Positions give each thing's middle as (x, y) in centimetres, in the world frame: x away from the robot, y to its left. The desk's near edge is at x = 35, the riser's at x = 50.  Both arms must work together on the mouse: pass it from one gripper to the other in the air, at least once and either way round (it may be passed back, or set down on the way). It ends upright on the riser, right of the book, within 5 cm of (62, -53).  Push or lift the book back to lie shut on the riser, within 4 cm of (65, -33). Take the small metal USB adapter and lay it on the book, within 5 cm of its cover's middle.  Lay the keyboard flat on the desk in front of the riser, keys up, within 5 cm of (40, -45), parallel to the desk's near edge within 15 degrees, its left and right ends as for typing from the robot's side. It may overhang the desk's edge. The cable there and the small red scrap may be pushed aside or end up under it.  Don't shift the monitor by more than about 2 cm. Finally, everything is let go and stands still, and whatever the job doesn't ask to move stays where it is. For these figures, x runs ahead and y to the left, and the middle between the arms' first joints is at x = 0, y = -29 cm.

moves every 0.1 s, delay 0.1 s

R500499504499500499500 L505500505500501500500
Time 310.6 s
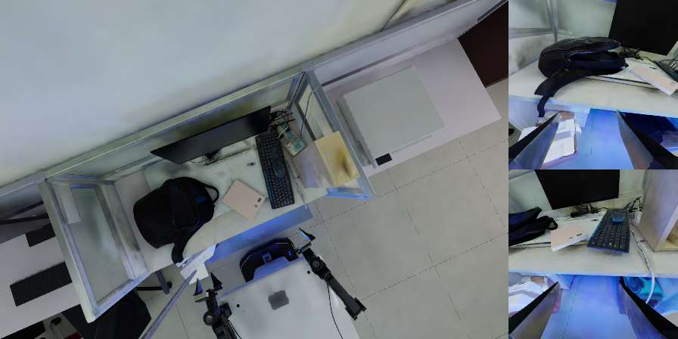C585 R554806187446525581584514552088 L428803131462524589588480543088

R499498509 L510501510499502501500
R497492518498501499500 L517500519499504502500
R495486524498501499500 L520498524500504503500
R494482531497501498500 L521495525501504503500
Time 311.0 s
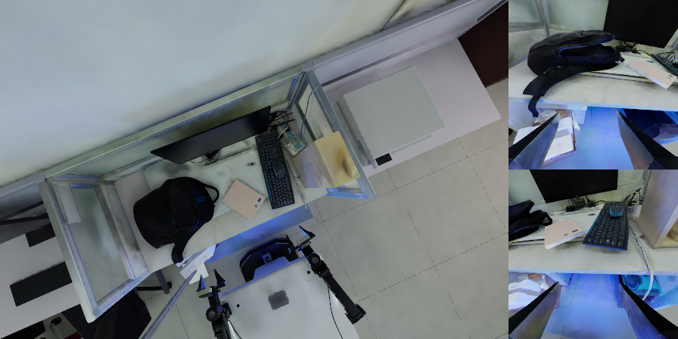C585 R554807193449533580586514549088 L435806137468529590591483538088

R494482536497501497500 L519493524502503502500
R495487525 L511492517503501501500
R495488524498500498500 L510490516504501501500
R495488530495501496500 L514493518502502501500
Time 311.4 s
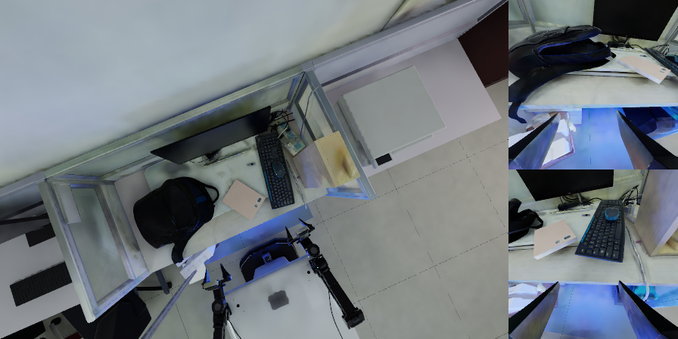C585 R553804202452539579587514547088 L441807143471530591593486534088

R496487536494501495500 L518494521502503501500
R496491535494501495500 L518493522502503502500
R495492534493501495500 L520493524502504502500
R496492535493501495500 L521494524501504501500
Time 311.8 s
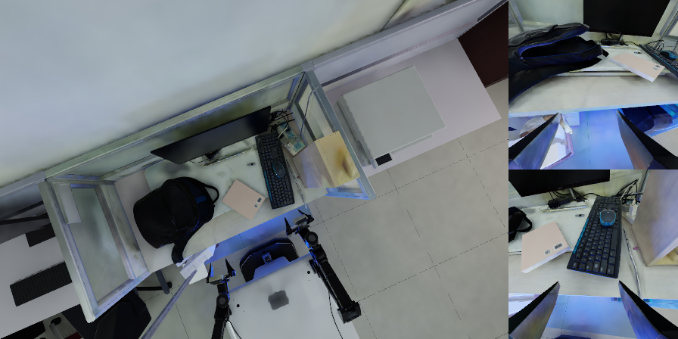C585 R551799218457550575590512543088 L449807152475531592595489529088

R497495524496501497500 L514495517501503501500
R497497523496501497500 L515496518501503501495
R495496530495501496500 L521498523500504502495
R495494536495501495500 L526497527500506502500
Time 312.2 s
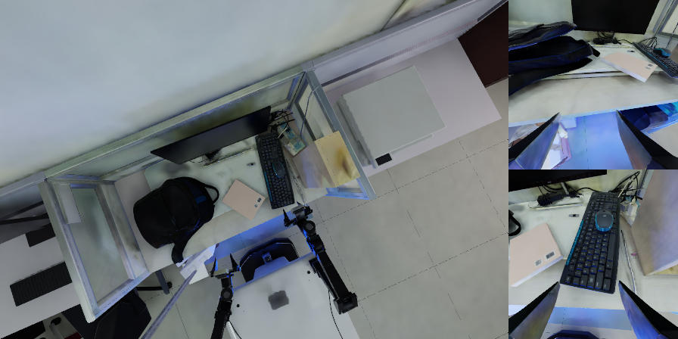C585 R549797229460556572591511541088 L456807159480532593597491524084

R498497524496501497500 L517496518500504502500
R497498524496501497500 L517497518500504502500
R494498530496501497500 L521500523499505502500
R493498536496501497500 L526500527498506503500
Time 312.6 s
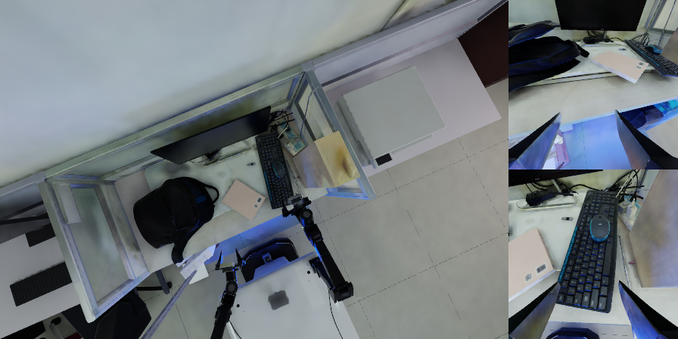C585 R547796241463562570591510539088 L463807168485534593598494518083

R497500524497501497500 L519498518499504502500
R496501523498501497500 L519500517499505502500
R494500530498501497500 L522503521498505502500
R492500536497501498500 L527502526497507503500
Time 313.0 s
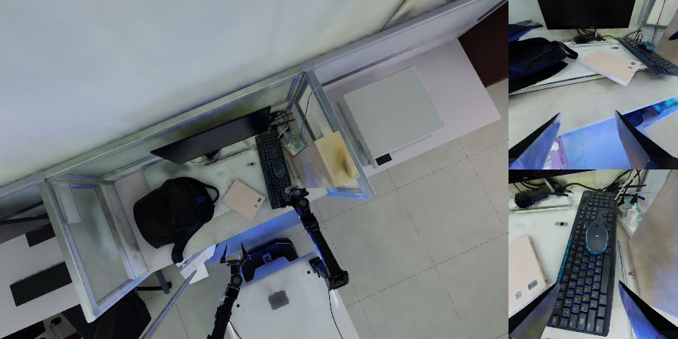C585 R545797253466565567592509538088 L471807176489535593599496513083

R496501523498501498500 L520501517498505502500
R496501522498501498500 L520503517498505502500
R494500529498501498500 L523504523497506503500
R493501533498501498500 L527503527497507503500
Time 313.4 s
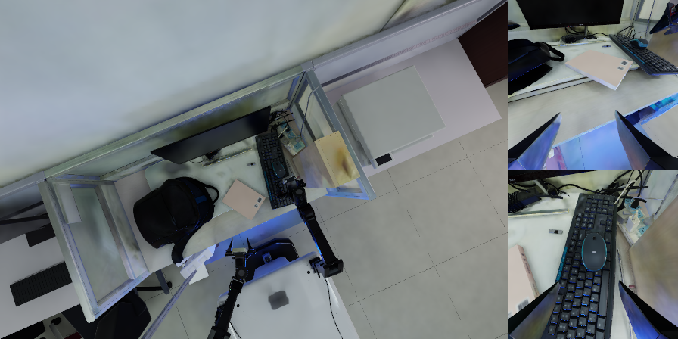C585 R541797264467568566593509537088 L479808185494537593600499507083

R497502519 L525506528498506502495
R501500505 L521508526498505502495
R502498500 L516508522498504502500
R502497501 L511504515499503501500
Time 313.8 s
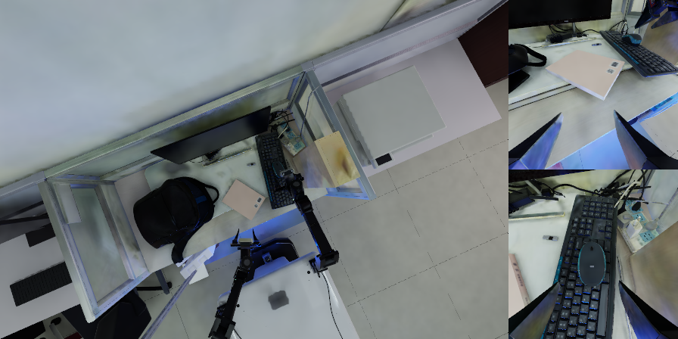C585 R541799268469570564593508536088 L487811195499540592600501501079

R502496501 L508504512
R501496501 L507505512
R501497501 L506505512
R501498500 L504503510
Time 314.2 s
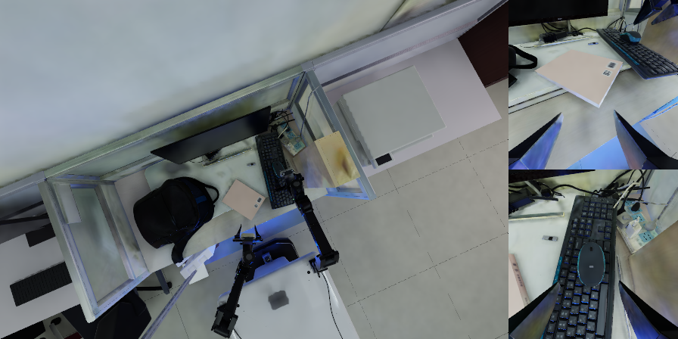C585 R541798269469570565593508536088 L489814200500540591600502500079

L503502509
L503501508
L504502507
L504501507
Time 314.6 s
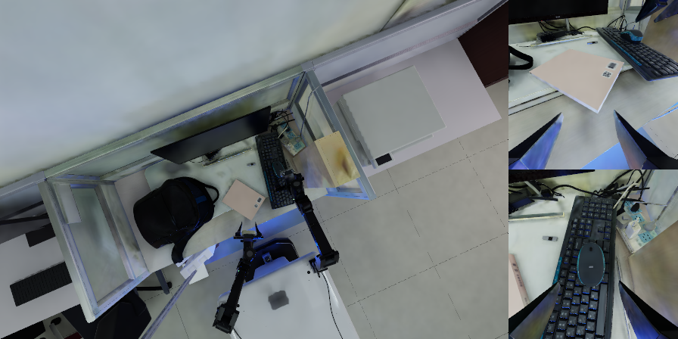C585 R541798269469570565593508536088 L490815203499540592600502500079

L503502507
L502500504
L501499502
L502498501
